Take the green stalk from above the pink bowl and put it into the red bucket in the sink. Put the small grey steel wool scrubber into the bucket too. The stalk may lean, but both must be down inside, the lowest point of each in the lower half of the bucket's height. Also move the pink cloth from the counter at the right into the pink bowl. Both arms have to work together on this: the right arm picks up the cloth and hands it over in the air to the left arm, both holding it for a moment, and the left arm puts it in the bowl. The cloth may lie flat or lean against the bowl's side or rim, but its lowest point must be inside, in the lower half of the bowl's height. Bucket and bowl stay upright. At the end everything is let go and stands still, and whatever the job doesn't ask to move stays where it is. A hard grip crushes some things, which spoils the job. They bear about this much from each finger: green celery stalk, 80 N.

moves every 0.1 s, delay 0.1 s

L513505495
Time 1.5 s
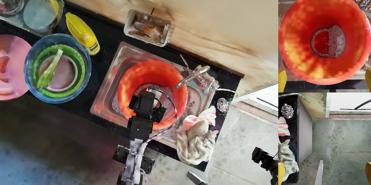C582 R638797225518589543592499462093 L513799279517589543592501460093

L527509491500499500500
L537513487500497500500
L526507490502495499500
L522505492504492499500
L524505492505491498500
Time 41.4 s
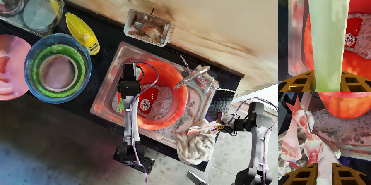C582 R595835257427569504521516597012 L492828301494598519597510476021

R499501499 L535507498505496492490
L531513499506496493490
L534520499506496493490
L529513502506497494490
L524515505508497495490
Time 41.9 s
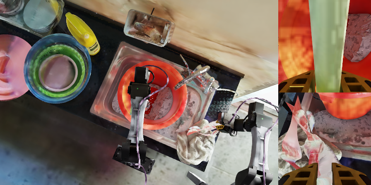C582 R595835257427568504521517596012 L504838298500599516598503480021

L519520506508497496490
L519529503507498497490
L517520504507499498490
L516520507508499498490
L516525509508498498490
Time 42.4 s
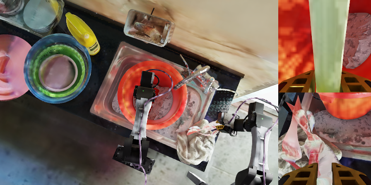C582 R595835257427568504521517596012 L510850296502599517598501483021

L516534506507498499490
L513527506506499499490
L512531508505498500490
L511534509504498500490
L512542506503498500490
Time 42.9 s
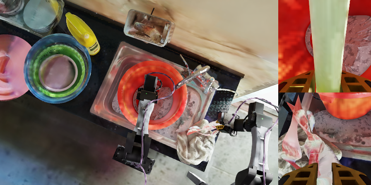C582 R595835257427568504521517596012 L514862296503598520599500485021

L510534504503498501490
L509533504503497501490
L509534507503497501490
L509541505502496501490
L507535503501497502490
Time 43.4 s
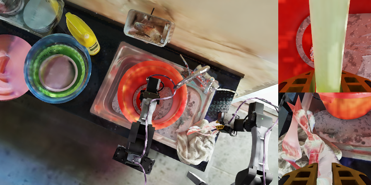C582 R595835257427568504521517596012 L517877296503598518599499488021

L505534502501497502490
L505535505502496502490
L505541504501496502490
L503536500500497502490
L503530501501497502490
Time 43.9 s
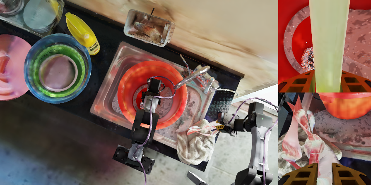C582 R595835257427568504521517596012 L519893295502599514600499493021

L502524503502498502490
L502523503502498502490
L502521501
L502517502
L502513502502499502490
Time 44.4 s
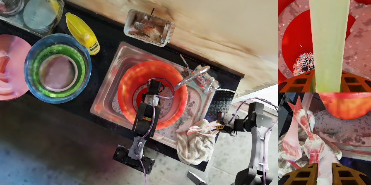C582 R595835257427568504521517596012 L520903295502599512600499496021

L501512502
L501511501
L501511501501500503490
L501511501
L501509502
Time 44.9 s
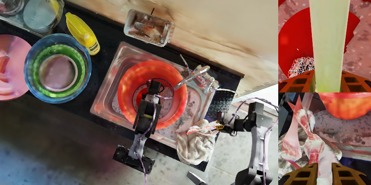C582 R595835257427568504521517596012 L520907295502599512600499498021

L501505503
L501503502
L501502502
L501502502
L501502502
L501502502
L501502502
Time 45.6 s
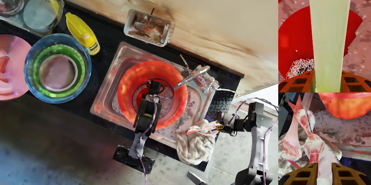C582 R595835257427568504521517596012 L520908295501599512600499498021

L501501502
L501501502
hold
hold
hold
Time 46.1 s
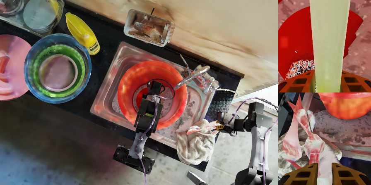C582 R595835257427568504521517596012 L520909295499599513600501497021

hold
hold
hold
hold
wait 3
L500499500499499500531
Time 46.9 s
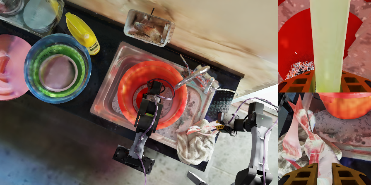C582 R595835257427568504521517596011 L520909296499599514600501497020

L500499500499499500531
L499500499499500500520
L499501497
L499501496
L499501496
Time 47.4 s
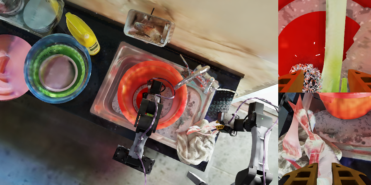C582 R595835257427568504521517596011 L520908297500599515600501498050

L497477495
L496453493499502500500
L492430489499505500500
L489415488500507500500
L485417478497509500500
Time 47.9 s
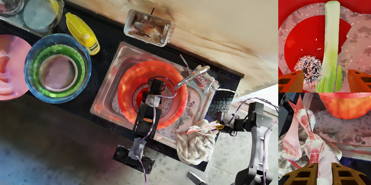C582 R595835257427568504521517596011 L521896298500598518600500496050

L481426468493509501500
L478430465494511501500
L480427468498513500500
L483423470503515498500
L484421471506517497500
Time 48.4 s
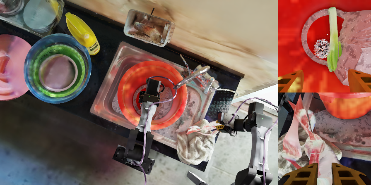C582 R595835257427568504521517596011 L515866293501598521599503485050

L492424468508519496500
L499427464509521495500
L512442463508523492500
L520455464507524489500
L531470465506525487500
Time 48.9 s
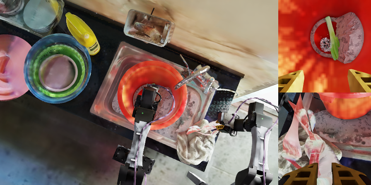C582 R595835257427568504521517596011 L513838284509593535594503466050

L538476466506525485500
L534484472505520487500
L534489470504519487500
L536492469505520487500
L534493472505518488500
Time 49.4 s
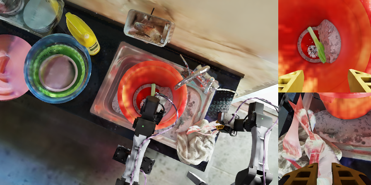C582 R595835257427568504521517596011 L523830276528588538584496446050

L536489474507518486500
L538486476510519485500
L534488480509517486500
L535487477510517485509
L537487475511518483509
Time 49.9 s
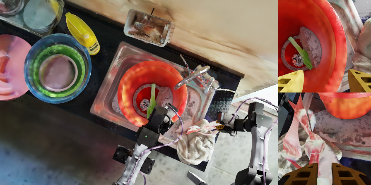C582 R595835257427568504521517596011 L534829266544582536571492430052

L532489477509516485505
L532489475510516484516
L533490473510517483516
L530493474509516484508
L532492476510517482516
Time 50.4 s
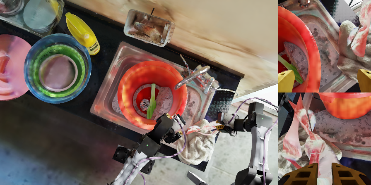C582 R595835257427568504521517596011 L545829255560574532554492416074

L537493478511518480516
L543496481512521480511
L542494488511520480500
L538489495511517480500
L534489499511515482500
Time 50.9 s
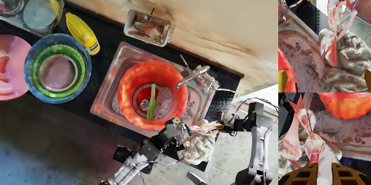C582 R595835257427568504521517596011 L555833248574563524536493407091

L529490500510515484500
L525490500509513486500
L521488500509512486500
L518488498508511487500
L516490498508511489500
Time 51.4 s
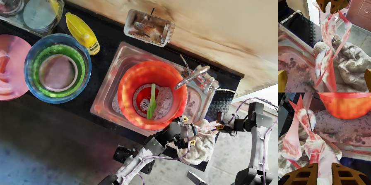C582 R595835257427568504521517596011 L564835250581555519526495404091

L515491497507511490500
L513492497507510490500
L511492497506509490500
L508492495506508491500
L506491495505507492500
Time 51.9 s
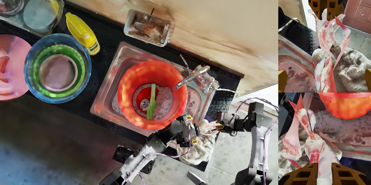C582 R595835257427568504521517596011 L568835251585551516520497402091

L505490495505506493500
L504491494504506494500
L503492494504506494500
L503492495504506494500
L503492495503505494500
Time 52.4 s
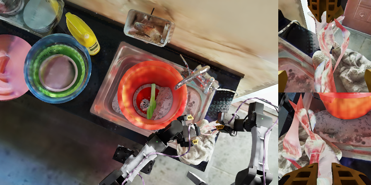C582 R595835257427568504521517596011 L568835251586549515519498402091

L503492495503505494500
L503492495503505494500
L503492495503505494500
L503492495503505494500
L503492495503505494500
L502493495503505495500
L501494496503504495500
L501495496503504496500
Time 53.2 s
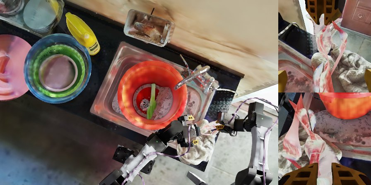C582 R595835257427568504521517596011 L569834251587548514517498402091

L501495496503503496500
L501495497503503496500
L501495497503503496500
L501495497503503496500
L501495497503503496500
L501495497503503496500
L500495497502503496500
L500495496502503496500
L500495496502503496500
L500496496502503497500
L514502498502503496500
L526508499502503496500
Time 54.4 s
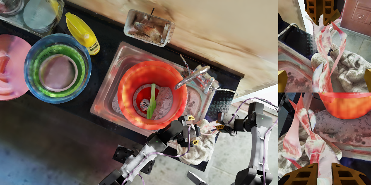C582 R595835257427568504521517596011 L569834251587547514517498401091

L529510500503502496500
L527506504503500496500
L524498508505498494500
L523496509505498494500
L521493508505498494500
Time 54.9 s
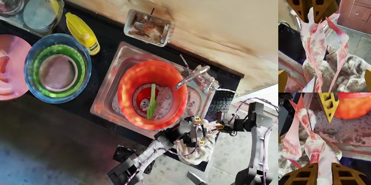C582 R595835257427568504521517596011 L578843249586550509513497401092

L517487509505498493500
L516484509505498492500
L517481507505499491500
L519480506505500491500
L520478506506501491500
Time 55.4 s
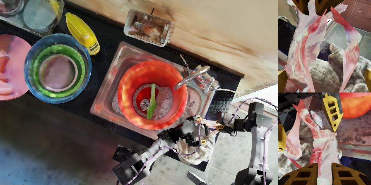C582 R595835257427568504521517596011 L581848250584552511516496401092

L522477506506501490500
R498499500 L523475505506502490500
R498499500 L521472504506502489460
R497499500 L519469504507502488460
R496498501 L518468502506503488460
